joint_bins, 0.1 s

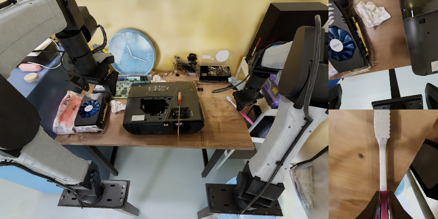R joints -14 115 78 -53 -1 -36, 352 -318 30, 0 1 -100, 37 -93 -1, 11. L joints 0 89 88 -86 0 12, 274 232 209, 5 0 -100, -20 -98 -1, 98. Camera -80 -6 548, 63 4 -78, 4 -100 -2

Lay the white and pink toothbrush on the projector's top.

129 124 132 124 129 132 0 128 128 128 128 128 128 255
